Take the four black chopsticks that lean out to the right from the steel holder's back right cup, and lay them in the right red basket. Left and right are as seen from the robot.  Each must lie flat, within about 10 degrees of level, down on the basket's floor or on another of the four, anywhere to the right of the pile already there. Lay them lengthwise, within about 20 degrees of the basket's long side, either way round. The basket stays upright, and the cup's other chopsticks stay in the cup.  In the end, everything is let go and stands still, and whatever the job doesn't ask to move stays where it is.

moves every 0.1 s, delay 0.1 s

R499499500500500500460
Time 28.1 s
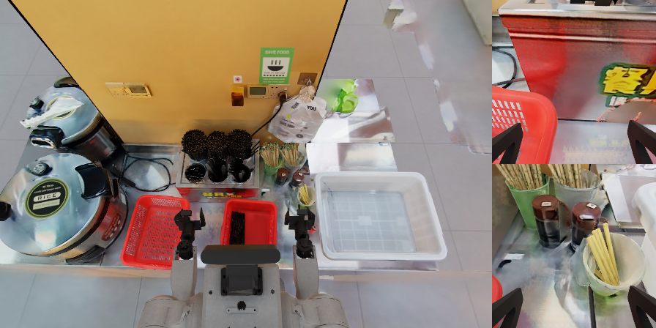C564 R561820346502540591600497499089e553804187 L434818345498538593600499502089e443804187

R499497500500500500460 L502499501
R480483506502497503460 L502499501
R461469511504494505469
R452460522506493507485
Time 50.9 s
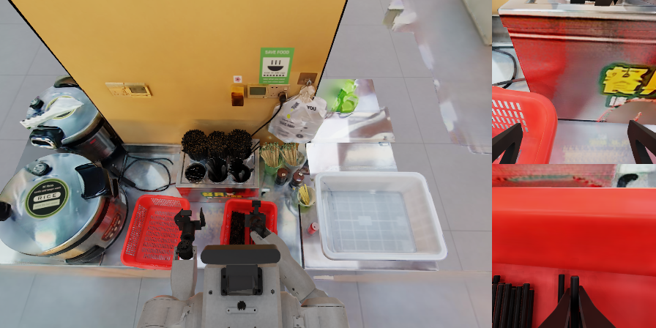C564 R507852348490580559599511501006e574812227 L434818345498538593600499502089e443804187

R498505499
Re493501496
Re493501496
R498500499
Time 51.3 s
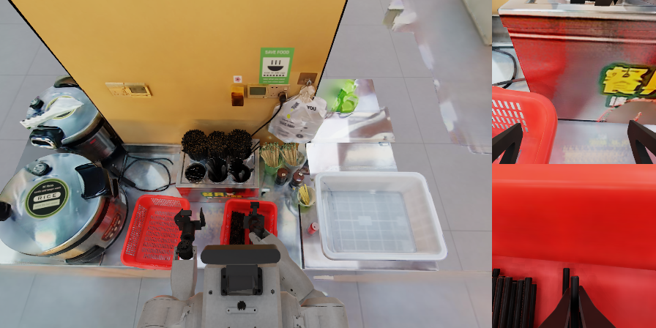C564 R506854347491580559599510501006e573812226 L434818345498538593600499502089e443804187

R496501498
R497500499
hold
hold
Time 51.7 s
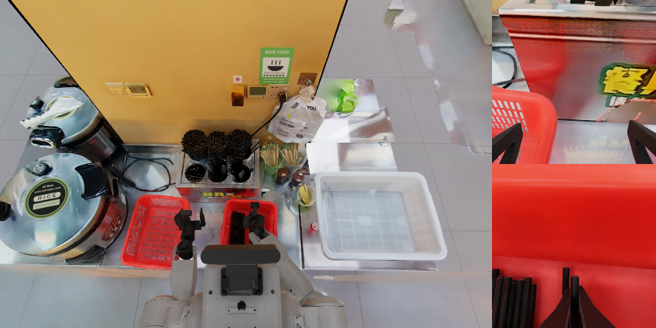C564 R506854347491580559599510501006e572812225 L434818345498538593600499502089e443804187

hold
R500498500500500500514
R500497500500500500510
R504480502503497500506
R507462505506494501500e511497497
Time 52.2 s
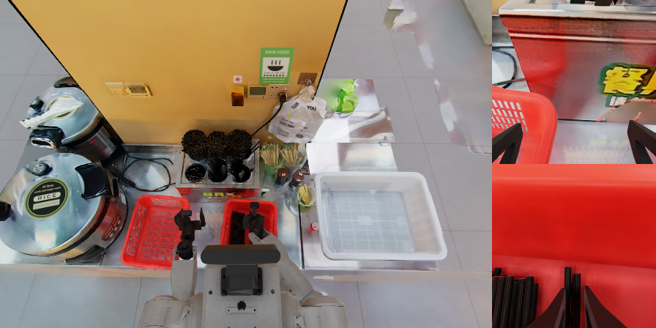C564 R505853347490580559599511502016e572812225 L434818345498538593600499502089e443804187

R512446509509493501509e519495499
R517442510510493500509
R517442511513495503505
R521442517516498506500
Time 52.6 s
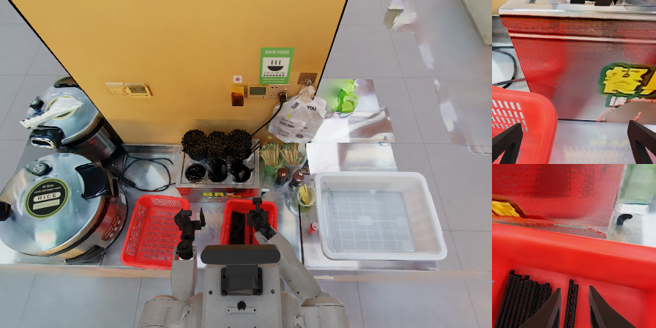C564 R508836349483574565599512512023e577811225 L434818345498538593600499502089e443804187

R525447521517501508500
R524453519517502509500
R522457523517503510500
R519461526517502510500
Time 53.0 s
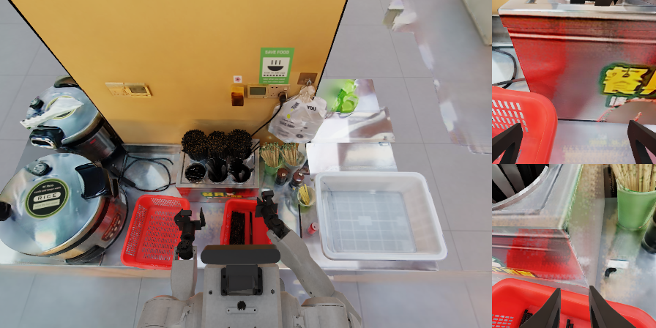C564 R516811358473552581596522517024e590807227 L434818345498538593600499502089e443804187

R513469530514501508500
R509477533512500505500
R507480534511500504500
R505481536510500504500
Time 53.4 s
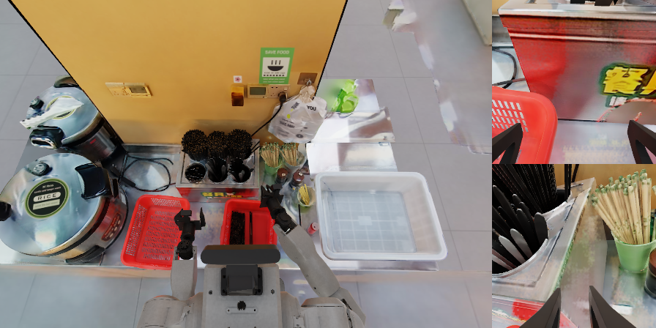C564 R520800369469532589593530522024e593806230 L434818345498538593600499502089e443804187

R504483537510500504500e490504523
R503484538510500504500e488504524
R501483537509500504500
R499482535509500503500
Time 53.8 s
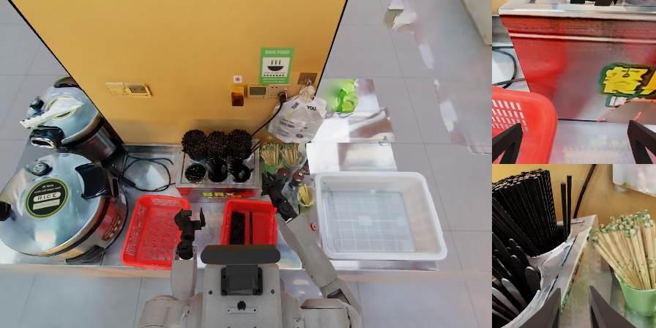C564 R521794383466519592591532527024e590807239 L434818345498538593600499502089e443804187

R499481533508500503500
R498487522505500502500
R494484522505500502500
R490479526506499503500
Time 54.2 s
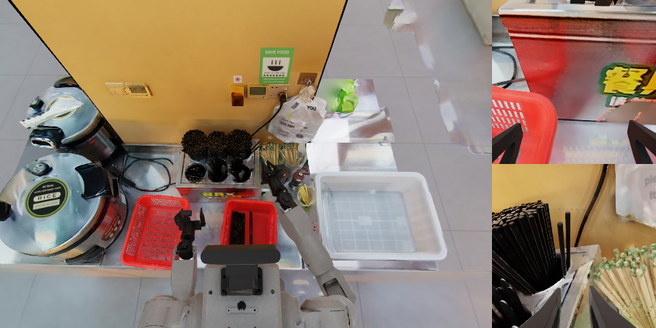C564 R520789394466509593590532530024e587807249 L434818345498538593600499502089e443804187

R490480523505499502500
R495482517503500501500
R499490507e492501507
R500497502e494502501
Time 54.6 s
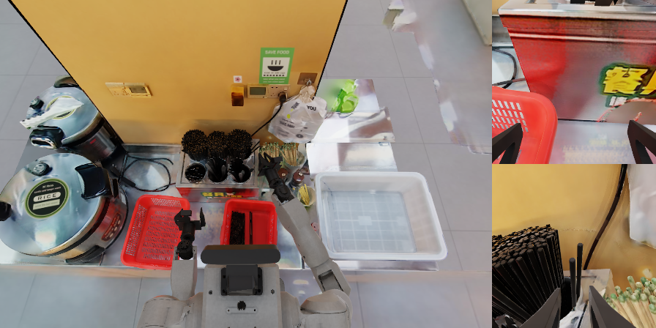C564 R517782401464503593589533533024e583807256 L434818345498538593600499502089e443804187

hold
R500502500
R501502500
hold
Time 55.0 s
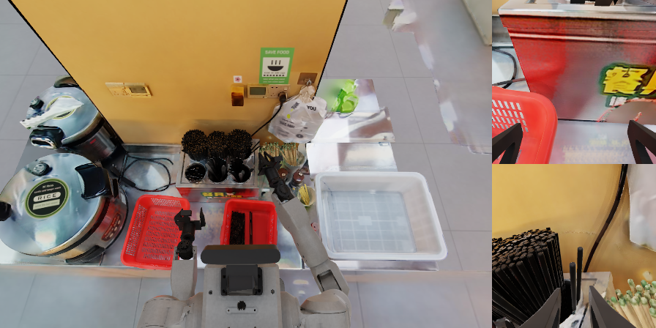C564 R517781402464503593589533533024e582807256 L434818345498538593600499502089e443804187

hold
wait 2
R494501512
R487503523
R484502526
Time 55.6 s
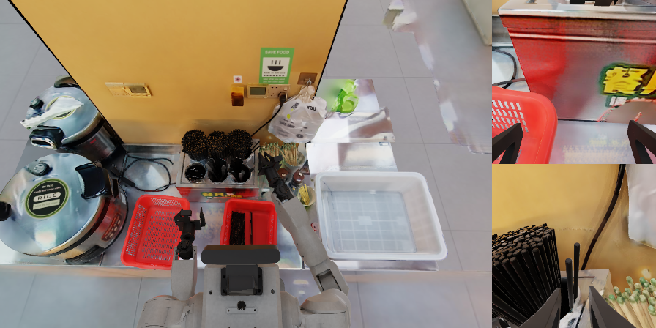C564 R517783403465504593589533532024e582808256 L434818345498538593600499502089e443804187

R487496523
R493496516
R496498510
R498498505501500500477
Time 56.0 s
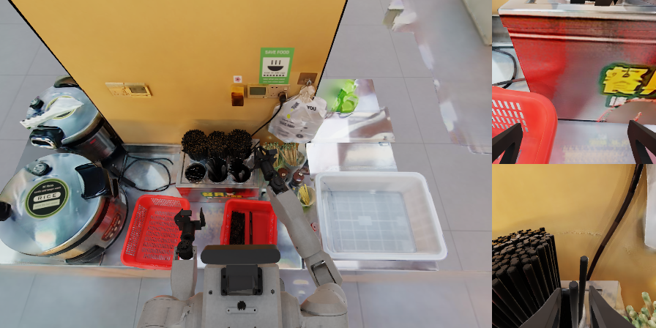C564 R512784411464505593589533532024e576807264 L434818345498538593600499502089e443804187

R498499502500500500477
R498499500500500500490
R499499500500501501495
R499499500500500501495
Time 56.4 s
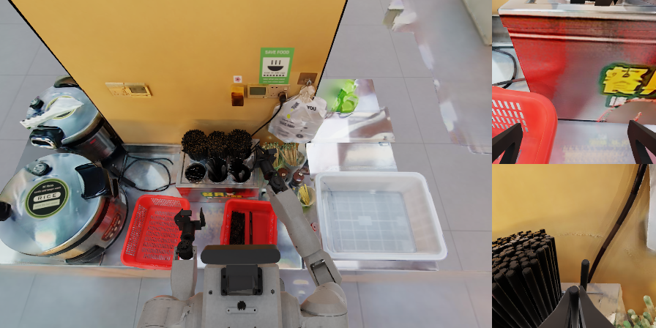C564 R512784412464504593589532533006e576807265 L434818345498538593600499502089e443804187

R499499500500500500495
R504488497
R510478494
R517459492
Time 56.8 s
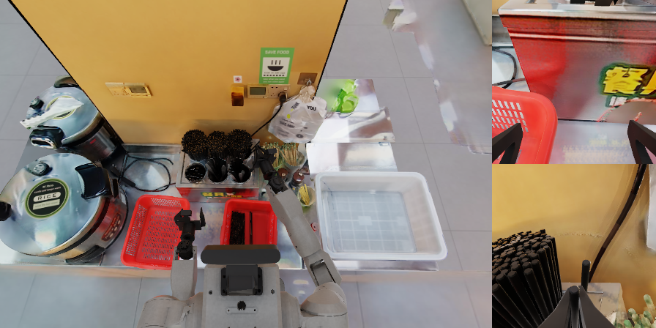C564 R511783411464505593589533532006e576807265 L434818345498538593600499502089e443804187

R526447494
R527440494e508496507
R524440493e504495510
R523443493
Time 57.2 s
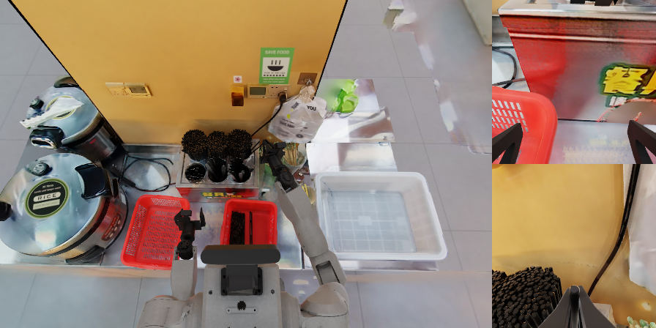C564 R519766409464505593589533532006e580805266 L434818345498538593600499502089e443804187

R521446492
R517453494
R517460496
R508478498
